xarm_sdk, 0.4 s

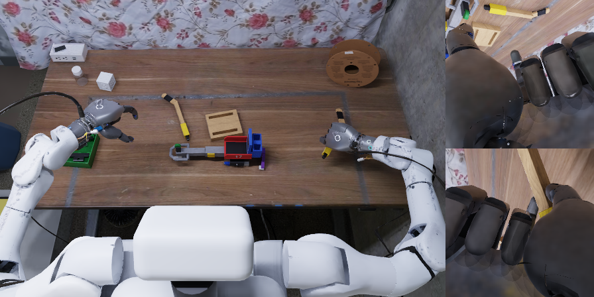R 533 -424 92, 59 -20 -78, -52 -84 -17, 12, tips -49 -153 231, -48 -175 232, -23 -145 131, -4 -146 130, 13 -153 123. L 471 255 252, 13 -25 -96, 98 -8 16, 60, tips -67 139 220, -68 211 219, -29 158 121, -10 158 117, 5 162 110. Camera -166 -42 1252, 50 1 -87, 1 -100 0
right.set_servo_cartesian([532.6, -424.5, 91.6, -167.5, -36.8, -39.4])
right.set_gripper_position(111)
right.move_thumb(-49.0, -152.8, 231.3)
right.move_index(-48.4, -174.5, 232.2)
right.move_middle(-23.5, -145.0, 131.4)
right.move_ring(-3.5, -146.0, 130.1)
right.move_little(12.9, -153.0, 123.2)
left.set_servo_cartesian([471.0, 255.2, 252.5, 170.8, 13.8, 83.4])
left.set_gripper_position(540)
left.move_thumb(-67.3, 138.8, 219.7)
left.move_index(-68.4, 210.7, 218.6)
left.move_middle(-28.5, 157.9, 121.0)
left.move_ring(-10.3, 158.1, 117.3)
left.move_little(4.6, 162.3, 110.1)

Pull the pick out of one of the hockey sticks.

right.set_servo_cartesian([527.8, -388.1, 130.9, -159.9, -30.2, -43.5])
right.set_gripper_position(0)
right.move_little(12.9, -153.2, 123.1)
left.set_servo_cartesian([457.1, 219.3, 264.4, 165.6, 20.2, 78.4])
left.set_gripper_position(534)
left.move_ring(-10.3, 158.2, 117.2)
